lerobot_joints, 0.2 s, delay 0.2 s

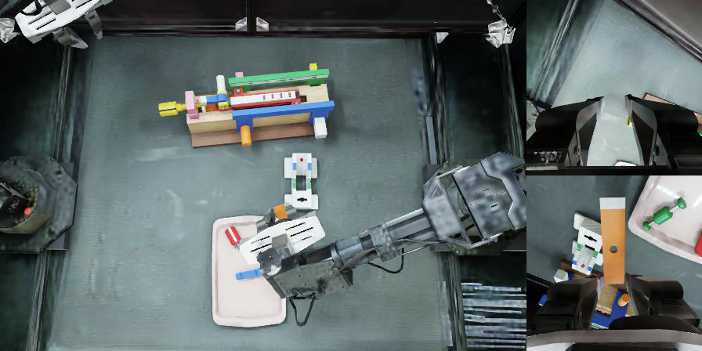R joints 21 24 4 -34 80 -81, -21 -60 98, 61 -3 -79, -31 91 -28, 24. L joints 58 -9 14 0 79 -63, 274 296 228, 9 -6 -99, 50 -86 9, 22. Camera -180 -17 993, 25 -1 -97, 1 -100 1
{"right_j1.pos": 20.5, "right_j2.pos": 23.9, "right_j3.pos": 3.9, "right_j4.pos": -34.4, "right_j5.pos": 80.4, "right_j6.pos": -80.9, "right_grip.pos": 38, "left_j1.pos": 58.3, "left_j2.pos": -9.3, "left_j3.pos": 14.0, "left_j4.pos": 0.5, "left_j5.pos": 79.1, "left_j6.pos": -62.8, "left_grip.pos": 36}

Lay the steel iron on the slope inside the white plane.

{"right_j1.pos": 19.9, "right_j2.pos": 19.5, "right_j3.pos": 12.1, "right_j4.pos": -43.8, "right_j5.pos": 81.2, "right_j6.pos": -63.5, "right_grip.pos": 0, "left_j1.pos": 58.3, "left_j2.pos": -9.3, "left_j3.pos": 14.0, "left_j4.pos": 0.5, "left_j5.pos": 79.1, "left_j6.pos": -62.8, "left_grip.pos": 35}
